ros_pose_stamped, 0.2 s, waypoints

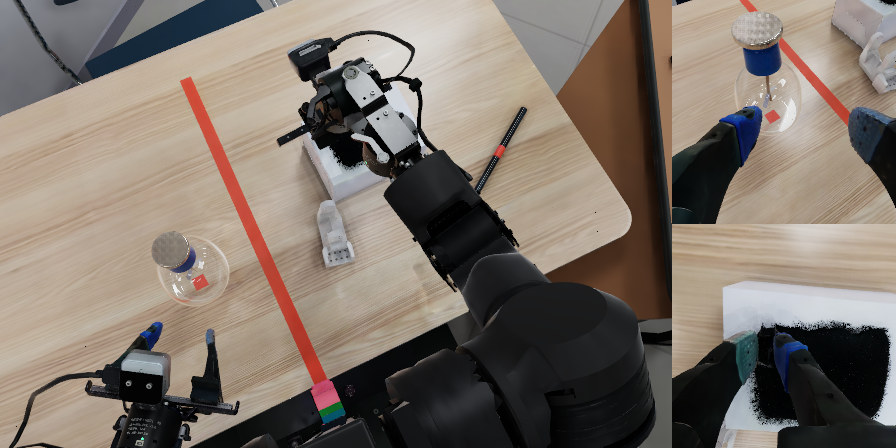R 402 -160 91, 30 2 -95, 7 -100 0, 9. L 200 120 164, 78 -50 -38, -54 -84 0, 56. Camera 43 -4 872, 27 -13 -95, -43 -90 0
right_pose: {position: {x: 0.4021, y: -0.1597, z: 0.0912}, orientation: {x: -0.988, y: -0.035, z: -0.151, w: 0.005}}
right_gripper: {position: 0.0094}
left_pose: {position: {x: 0.2000, y: 0.1197, z: 0.1639}, orientation: {x: 0.796, y: -0.235, z: 0.534, w: 0.157}}
left_gripper: {position: 0.0562}

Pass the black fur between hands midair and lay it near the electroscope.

right_pose: {position: {x: 0.4004, y: -0.1575, z: 0.1017}, orientation: {x: -0.985, y: -0.033, z: -0.165, w: 0.029}}
right_gripper: {position: 0.0000}
left_pose: {position: {x: 0.2000, y: 0.1135, z: 0.1651}, orientation: {x: 0.795, y: -0.231, z: 0.536, w: 0.164}}
